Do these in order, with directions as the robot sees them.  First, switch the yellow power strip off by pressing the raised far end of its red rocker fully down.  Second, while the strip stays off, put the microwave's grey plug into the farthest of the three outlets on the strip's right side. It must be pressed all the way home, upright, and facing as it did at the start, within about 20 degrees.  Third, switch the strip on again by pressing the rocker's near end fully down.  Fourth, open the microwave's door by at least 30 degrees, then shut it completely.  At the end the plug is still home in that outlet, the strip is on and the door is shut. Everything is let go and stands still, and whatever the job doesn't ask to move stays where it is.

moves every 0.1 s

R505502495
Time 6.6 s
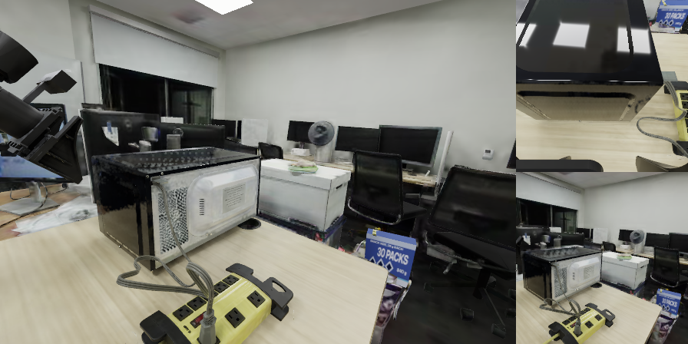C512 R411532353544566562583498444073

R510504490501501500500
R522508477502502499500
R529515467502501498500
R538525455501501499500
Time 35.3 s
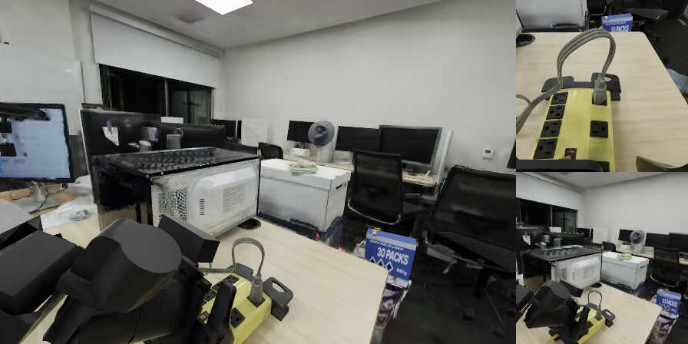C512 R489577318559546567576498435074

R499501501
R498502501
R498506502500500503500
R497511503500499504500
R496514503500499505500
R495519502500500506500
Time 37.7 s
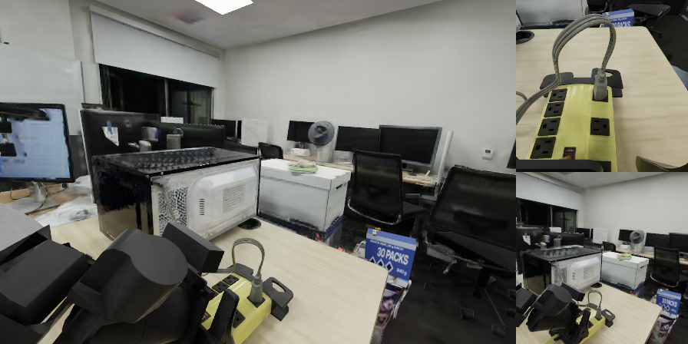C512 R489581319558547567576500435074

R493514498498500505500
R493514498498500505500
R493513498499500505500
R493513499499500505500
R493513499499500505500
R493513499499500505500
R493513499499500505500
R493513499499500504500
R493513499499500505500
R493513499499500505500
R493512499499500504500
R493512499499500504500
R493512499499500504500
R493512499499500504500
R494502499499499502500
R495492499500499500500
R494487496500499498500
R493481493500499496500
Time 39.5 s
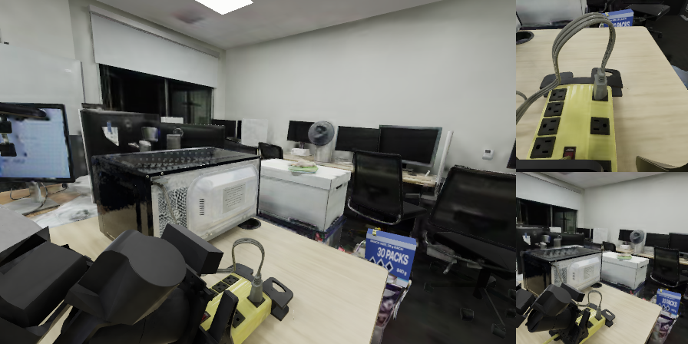C512 R489581319558546567576500435074

R485477486500499499500
R480474480500499501500
R485474483
R495469487501499497500
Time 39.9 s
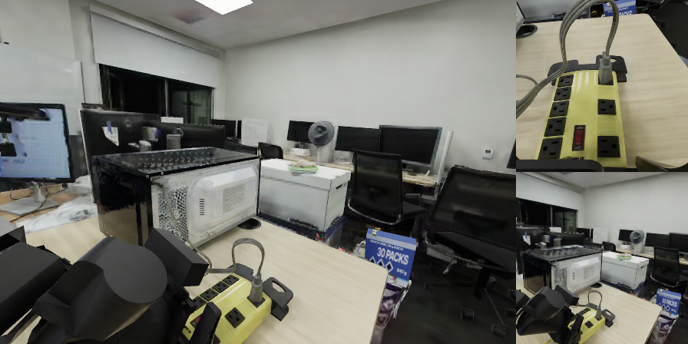C512 R483582315555551566575505434073

R502468494501498494500
R503468496501498493500
R504468496501498493500
R504468496501498493500
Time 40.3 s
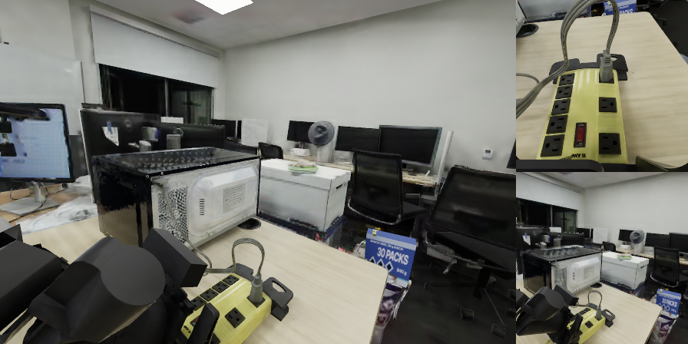C512 R482582315554551567575506434073

R505469496501498492500
R509471498501498491500
R511474501501498490500
R511481503501499492500
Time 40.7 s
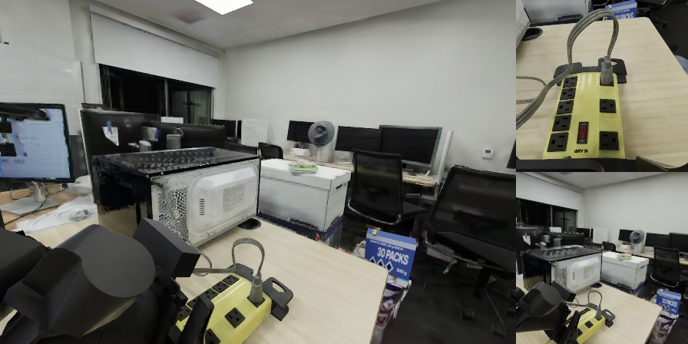C512 R481577313554550567576505435073

R510487503500499494500
R510491502500500495500
R510491502500500495500
R509491502500500495500
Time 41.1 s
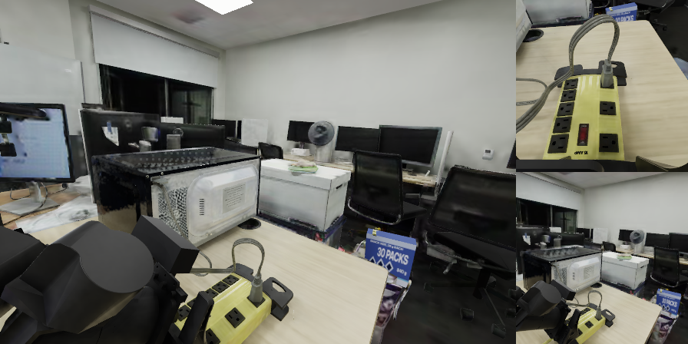C512 R481576313555549568576504435073

R509492501500500495500
R507493501500500496500
R505496500
R502499500
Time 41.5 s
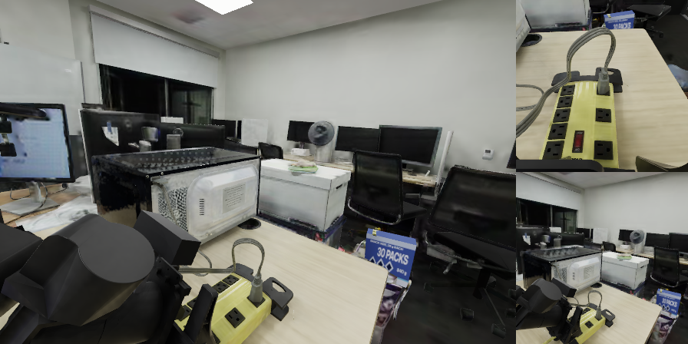C512 R484574313557547568576501435073

hold
R499502500
R499502500
R499502500
R499502500
R499502499
R499502500
R499502500
R499502500
R495499495500501501460
